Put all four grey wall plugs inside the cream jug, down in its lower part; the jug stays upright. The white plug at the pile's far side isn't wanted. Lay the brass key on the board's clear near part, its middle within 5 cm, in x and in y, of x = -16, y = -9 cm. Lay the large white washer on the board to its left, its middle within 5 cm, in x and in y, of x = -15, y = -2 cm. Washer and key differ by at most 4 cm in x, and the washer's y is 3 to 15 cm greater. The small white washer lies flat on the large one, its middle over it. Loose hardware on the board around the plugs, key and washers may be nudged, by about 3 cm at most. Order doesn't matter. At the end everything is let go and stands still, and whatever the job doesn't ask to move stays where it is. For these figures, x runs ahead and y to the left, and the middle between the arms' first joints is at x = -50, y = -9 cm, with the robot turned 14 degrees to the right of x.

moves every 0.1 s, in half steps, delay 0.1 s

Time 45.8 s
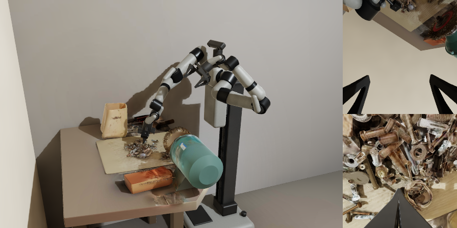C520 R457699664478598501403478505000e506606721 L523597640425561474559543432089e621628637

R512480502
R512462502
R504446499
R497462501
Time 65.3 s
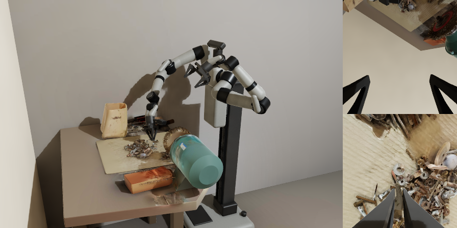C520 R472690654512591460437476426012e495597744 L523597640425561474559543432089e621628637

hold
hold
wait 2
R522500516507498498490
R545502533513496498490
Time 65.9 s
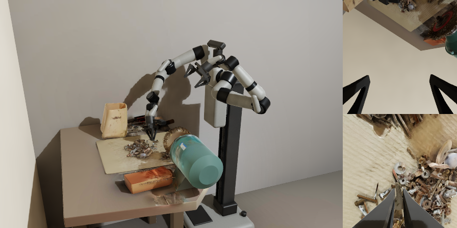C520 R472690655512591461436477427012e495597744 L523597640425561474559543432089e621628637

R555498541518494498490
R551494542517494500490
R550492544517494500490
R531494526509498499490
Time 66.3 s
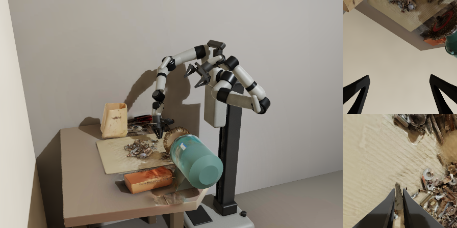C520 R484691664515595474439489422012e496592747 L523597640425561474559543432089e621628637

R530498524509498499490
R541502534515498501490
R556504539517496500490
R542520519509496499490
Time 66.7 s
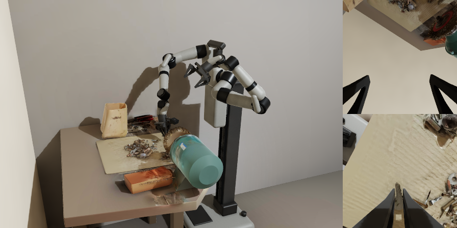C520 R493692672517597484440497420012e496588748 L523597640425561474559543432089e621628637

R522538504504498501490
R511540498
R505528491
R496510488
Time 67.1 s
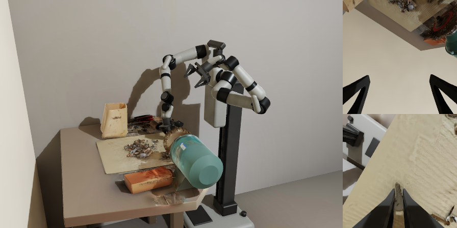C520 R498697675519598489441502420012e497590747 L523597640425561474559543432089e621628637

R493504491
R494502494499498502514
R493502495499500502510
R496500494497500501508
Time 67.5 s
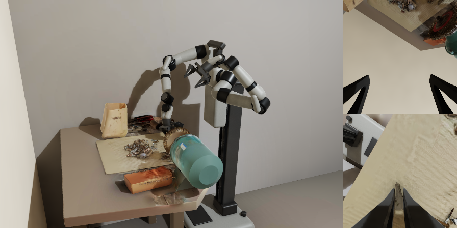C520 R498698674518598488441501420017e497591746 L523597640425561474559543432089e621628637

R498500495
R498500495
R495500496
R498480495
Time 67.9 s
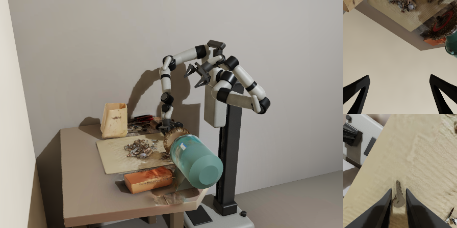C520 R498699674518598488440501420021e497591746 L523597640425561474559543432089e621628637

R499460496
R500446500
R498442499
R497464501
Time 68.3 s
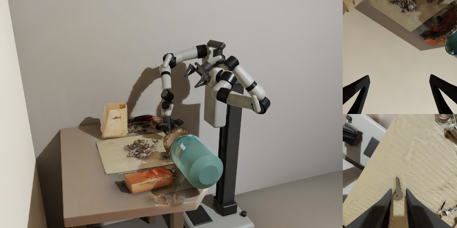C520 R498692673517598488441500419021e497587747 L523597640425561474559543432089e621628637

R499484502
R503496503
R506496502
R506496502
R506496502
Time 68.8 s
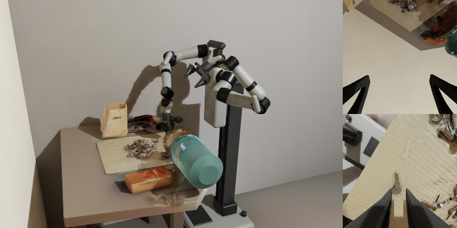C520 R497690673517598487441500419021e498584748 L523597640425561474559543432089e621628637

hold
hold
hold
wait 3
R483492517501500503500 L479518492503492497460
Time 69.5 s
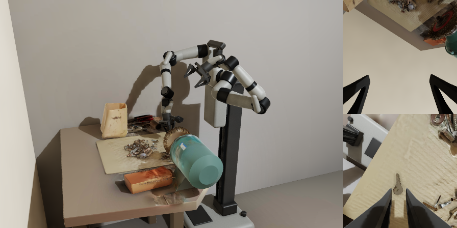C520 R498689673517598488441500419021e498584748 L523597640425561474559543432089e621628637

R464482534504502506500 L459536483505486491460
R449478547505504508500 L446552485507486488460
R451478548504502508500 L443550486507484488460
R454482551504500506500 L444550484507484488461
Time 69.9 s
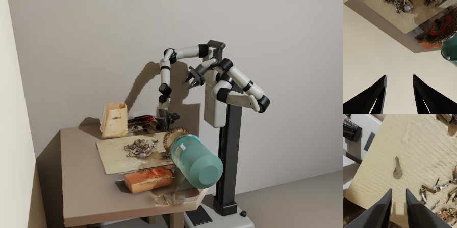C520 R491685679513599489439500421021e498580752 L516604636432566470568543441031e619625634

R468490535 L464532493505492493477
R468488535505500504500 L466532494505492493500
R463484542505500504500 L456540486507486492500
R452480551505502508500 L443554486509484488500
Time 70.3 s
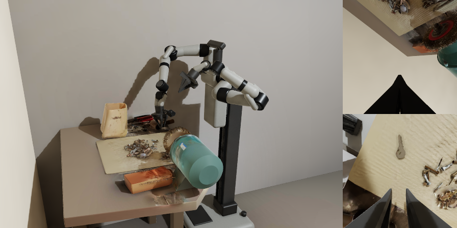C520 R484681686511599492438500422021e499576756 L507611633439572466576541450000e615620630

R465488538504502506500 L464532493505490493500
R470488536503500503500 L467534497505490491500
R463484542505500504500 L459544489508484490500
R449480554505502508500 L450560490511482487500
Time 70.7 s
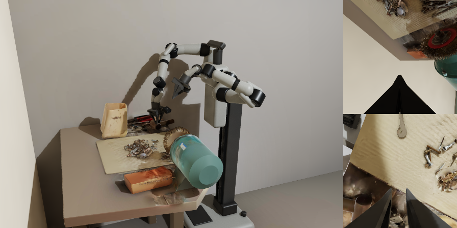C520 R477678693508600494437500423021e501572761 L499619631447577464583539460000e608614626

R445480557505502508500 L456560497511482487500
R443478556506502506500 L458558498511480487500
R444478554506504506500 L463558502511482487500
R456484544506502506500 L468560507511480487500
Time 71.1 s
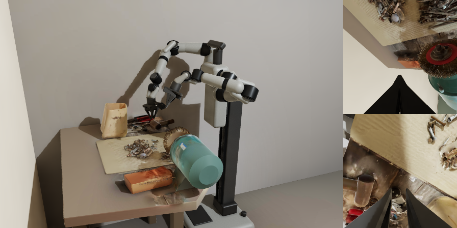C520 R467673703503600497435500424021e503569765 L491631629460584465591533476000e598606622

R466490536504502506500 L471564511513478488500
R475492527 L476558515512484490500e447456494
R482496519 L481560518514484490500e446454497
R491502512 L481554523514482490500
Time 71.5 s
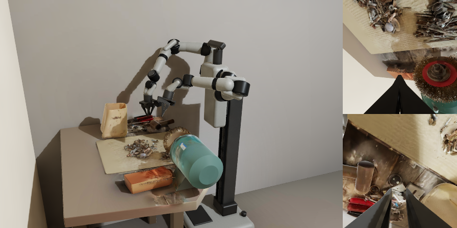C520 R462670708501600499434499425021e504567768 L486645631473591468596526493000e586600620

R495504507 L481542523509486493500
R495504507 L485556518512482490500
R495504507 L489572524517480487500e438476512
R497504508 L488562521514482490500e443474511
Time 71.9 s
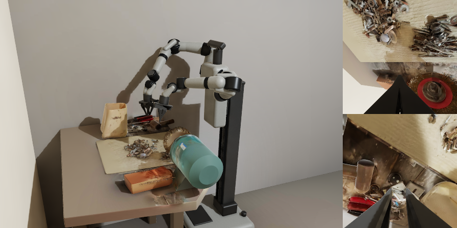C520 R462670708501600499434499425021e504567768 L483655635482595474598521508000e576595621

R498504506 L488556521512484491500
L479554522515482495500
L487562523516482491500
L492568527516484491500e451500516
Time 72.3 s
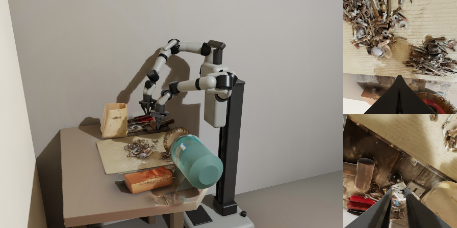C520 R461670709500600499434500425021e504567768 L480667639491598483597513523000e566594624

L487566525517484493500e451500518
L487558519515484493500
L488556517512488496500
L492556516510490497500
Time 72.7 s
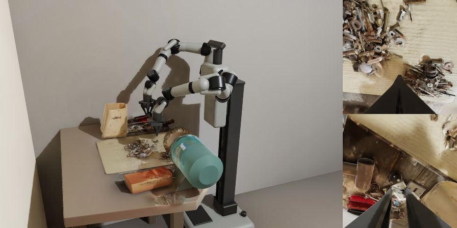C520 R461670709500600499434500425021e504567768 L479677643497600493594505534000e558596626

L495550515508492496500e470502512
L495538509507494498500e472490513
L495522502
L491512501
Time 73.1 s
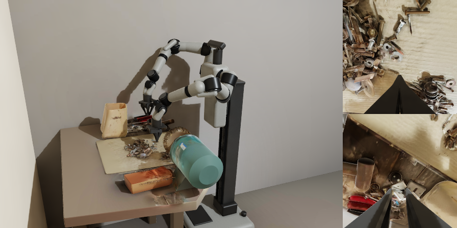C520 R461670709500600499434500425021e504567768 L478688646500600499592500540000e553598628

L494516500500498500500
L497520501e479482511
L501520503e476474513
L496512501500500500500
